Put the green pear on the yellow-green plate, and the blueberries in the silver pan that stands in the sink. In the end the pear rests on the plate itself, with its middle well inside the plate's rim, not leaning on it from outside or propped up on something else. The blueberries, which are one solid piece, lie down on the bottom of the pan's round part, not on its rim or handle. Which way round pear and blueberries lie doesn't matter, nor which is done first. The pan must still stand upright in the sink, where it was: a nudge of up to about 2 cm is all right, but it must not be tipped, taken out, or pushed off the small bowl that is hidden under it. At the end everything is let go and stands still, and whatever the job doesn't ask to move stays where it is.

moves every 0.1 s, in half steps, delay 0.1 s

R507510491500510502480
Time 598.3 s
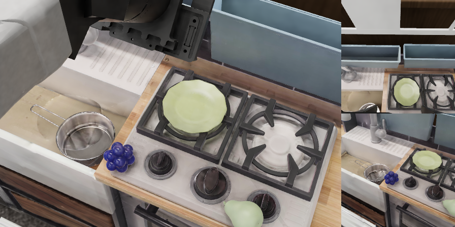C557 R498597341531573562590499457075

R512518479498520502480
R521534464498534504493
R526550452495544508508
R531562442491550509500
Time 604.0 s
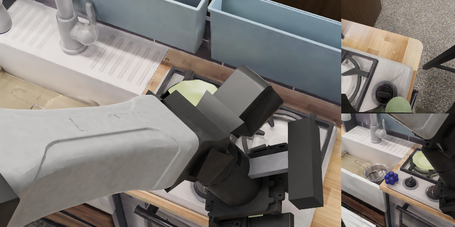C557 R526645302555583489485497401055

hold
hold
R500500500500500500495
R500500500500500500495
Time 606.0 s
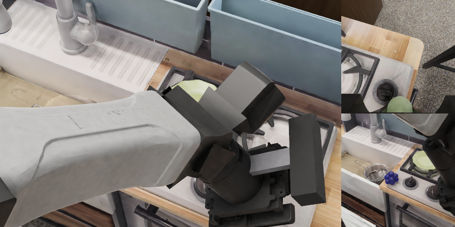C557 R526643303554583490487496401037

R475424562502456498500
R466440570500450502500
R464456567498448502500
R469464562498448502500
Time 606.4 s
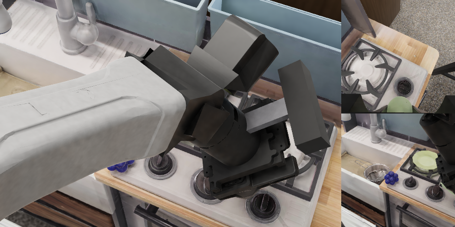C557 R524634312556583502507498400037

R471472560498446500500
R475476562500446500500
R476478568502446498500
R480480577504446498500
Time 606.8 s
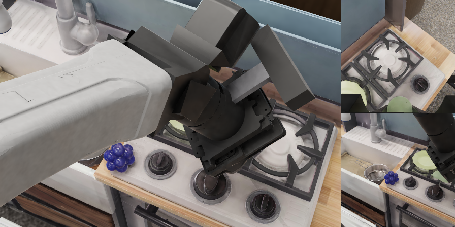C557 R519632320552584514532497405037

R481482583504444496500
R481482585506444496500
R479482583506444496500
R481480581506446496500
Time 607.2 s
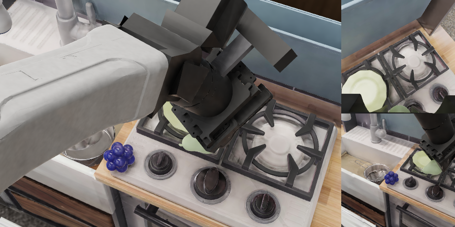C557 R515633330545585527556497417031

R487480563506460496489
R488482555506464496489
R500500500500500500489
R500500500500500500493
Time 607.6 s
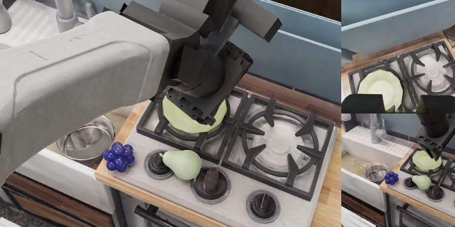C557 R513633337539585536570498429015

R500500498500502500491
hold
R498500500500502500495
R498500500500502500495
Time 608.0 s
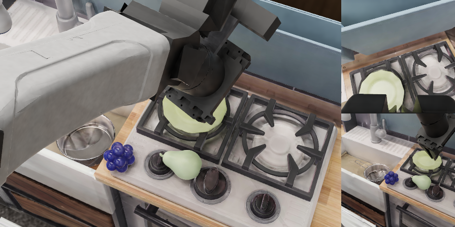C557 R513633337538585536571498429004

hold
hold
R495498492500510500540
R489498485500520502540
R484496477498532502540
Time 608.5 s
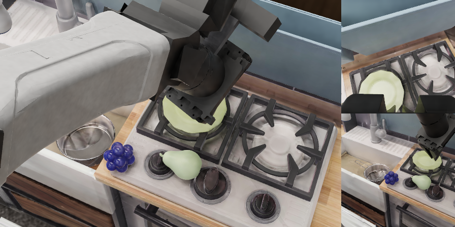C557 R513633337539585536569499428022

R474492470498540504521
R471488464498546504506
R469486457498550504500
R469488455496552504500
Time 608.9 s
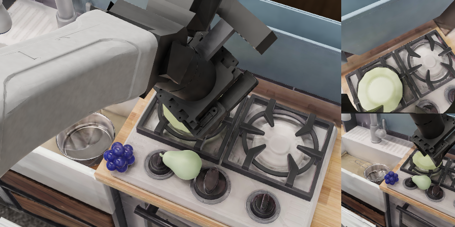C557 R510633335543586528556499417053

R470490453496552504500
R470490453496552504500
R473486456498552502500
R481484464498540502500
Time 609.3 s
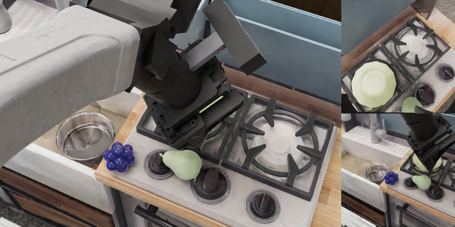C557 R506633330546587516535498406053

R484482469498534500500
R486480475500530500500
R485476481502528498500
R487474485502526498500
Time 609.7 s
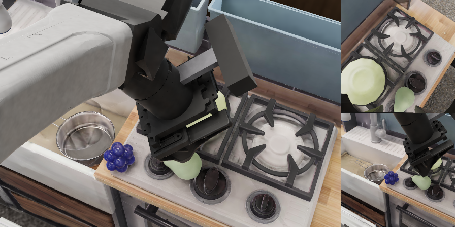C557 R503634325546589505519496402053

R489472487504526496500
R491470489504526496500
R493472491504520496500
R496472496504514496500
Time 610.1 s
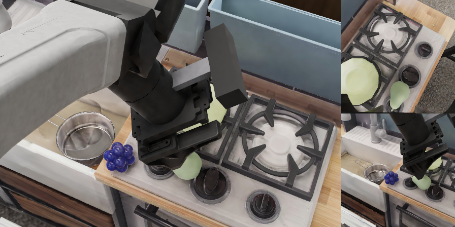C557 R501633322546589499507495400053

R500474500504508496500
R502474502504504496500
R502474506504502494500
R502474506504500494500
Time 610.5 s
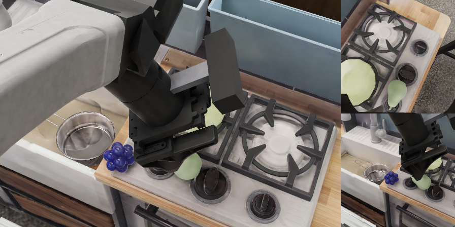C557 R500633321546589497502495400053

R502478506504500496500
R502486502
R500496498
hold
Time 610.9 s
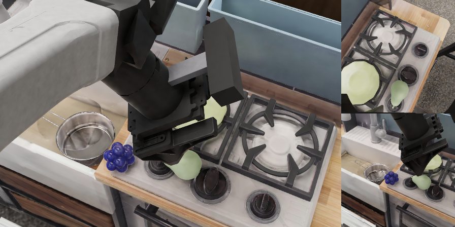C557 R501630322548588499502497400053

hold
hold
hold
R510524501500508500500
R518544499500516500500
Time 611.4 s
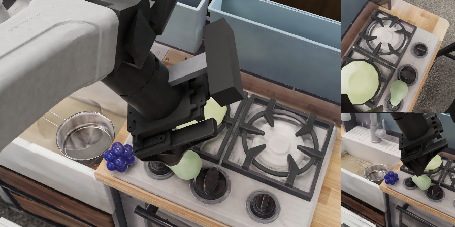C557 R501630322547588498502497400053

R516546499500516500500
R518560497498512502500
R518560497498508500500
R520558500498506500500
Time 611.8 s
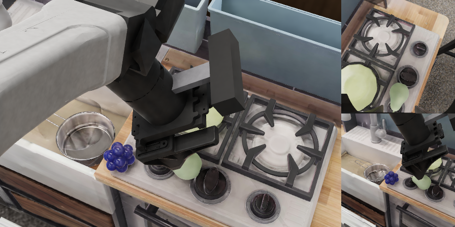C557 R502634322548588496497497400053

R516548501
R516542501
R514538501
R514540497
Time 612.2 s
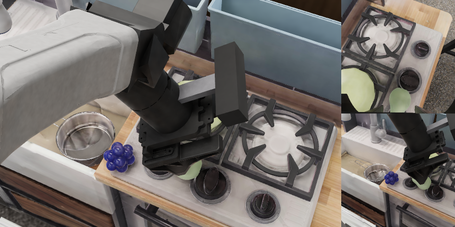C557 R504639323548588496495498400053

R512542495
R511540493
R508540495
R506536494
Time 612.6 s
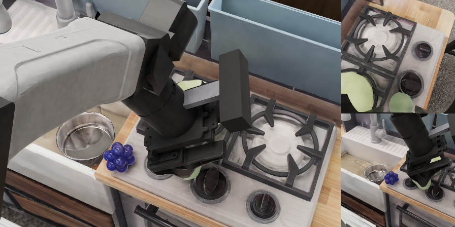C557 R505642323548587496494499400053

R506532494
R505528492
R503524492
R501524490
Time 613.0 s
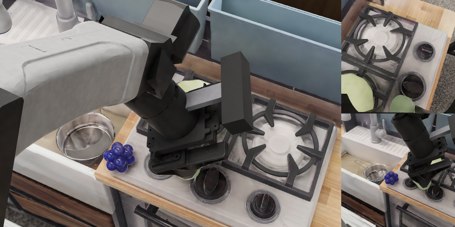C557 R506643323549587496494499400053

R499526490496500504500
R499524490496500504500
R499522490496500504500
R500512496
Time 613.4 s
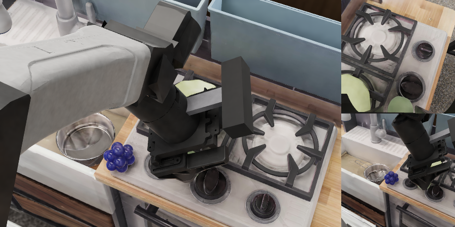C557 R506645322548588495494498400053

R500504502
hold
hold
hold
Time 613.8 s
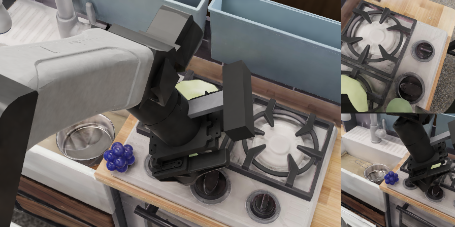C557 R507646322548588494494497400053

hold
R498500500500498502495
R498500500500500500495
R498500500500500500489
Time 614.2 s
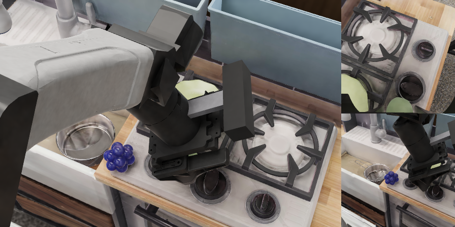C557 R506646322547588495494497400048

R500500498500500500489
R500500498500500500495
R500500498500500500489
R500500500500500500495
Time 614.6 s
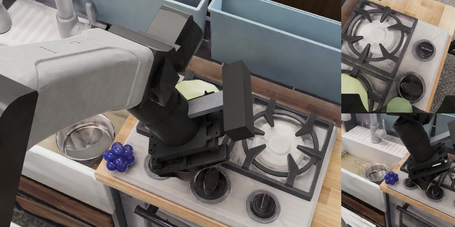C557 R506646322547588495494497400039

R500500498498500500495
R500500498498500500489
R500500498500500500495
R500500498498500500495
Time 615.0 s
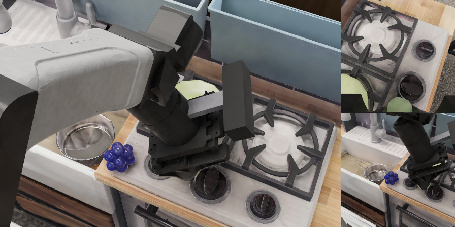C557 R506646322547588495494497400036

R500500498498500500489
R500500498500500500495
R500468502500498500495
R500436504500496500495
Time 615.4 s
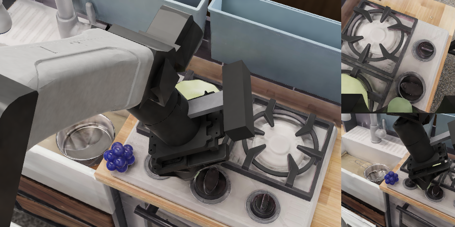C557 R506646322547588495494497400036

R503420516500480498505
R507408535506466494500
R508422549506454494500
R506438555504448496500
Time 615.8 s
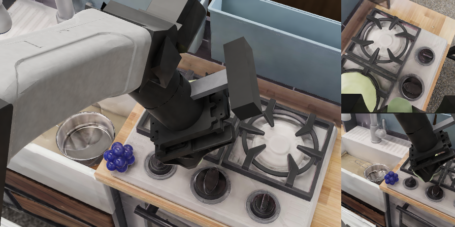C557 R507638324548588498503497400036

R506454553504444496500
R506466551506442494500
R506472553509440493500
R507472557511440493500
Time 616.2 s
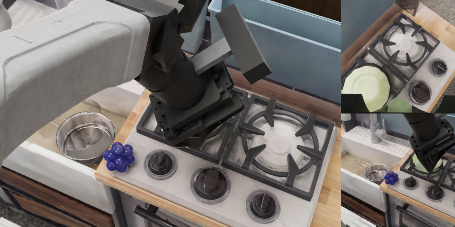C557 R508634329547588509528495404036

R507474559513440491500
R509476559513440491500
R511480559513440491500
R512484555511442493500
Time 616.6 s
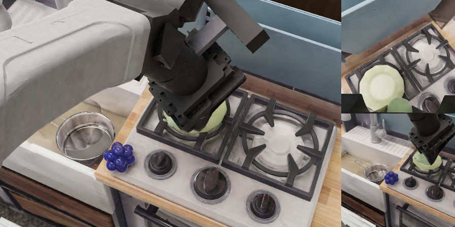C557 R508633336543587525554497416036

R508488545508456495500
R507490541506462494500
R507488539506466494500
R509486541508468495500
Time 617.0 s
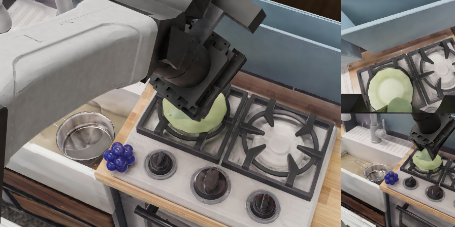C557 R508633340537586534571498429036

R513484541510472495500
R513480541510472495500
R515476543511472493500
R515476543511474493500
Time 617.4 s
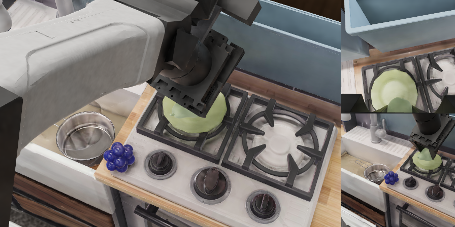C557 R508634343532586539579498439036

R513476537511482493500
R512478529510490495500
R510478523510494497500
R512478523508498497500
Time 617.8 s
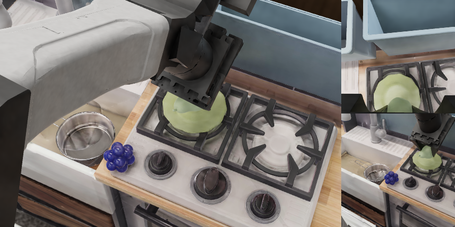C557 R509634345529586542584498446036

R512478521508498497500
R510478521508498495500
R509482517508498497500
R505488510
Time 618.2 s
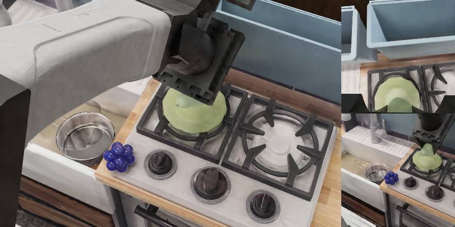C557 R509632346530585544585498447036

R504492506
R502494504
hold
hold
